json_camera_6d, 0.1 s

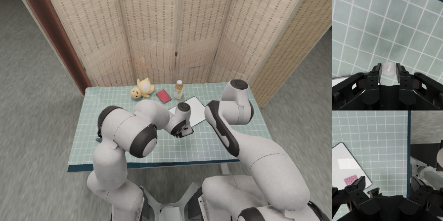R 277 74 965, -2 54 84, 0 84 -54, 85. L 91 163 1195, -1 56 83, -93 31 -22, 27. Camera 1149, 1 -56 -83
{"right": {"position": [0.277, 0.074, 0.965], "rotation": [1.000, 0.011, 0.022, 0.003, 0.840, -0.542], "gripper": 0.085}, "left": {"position": [0.091, 0.163, 1.195], "rotation": [0.377, 0.770, -0.515, -0.926, 0.310, -0.215], "gripper": 0.027}}

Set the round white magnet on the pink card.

{"right": {"position": [0.277, 0.074, 0.965], "rotation": [1.000, 0.011, 0.022, 0.003, 0.840, -0.542], "gripper": 0.085}, "left": {"position": [0.099, 0.133, 1.214], "rotation": [0.375, 0.769, -0.518, -0.927, 0.306, -0.217], "gripper": 0.000}}
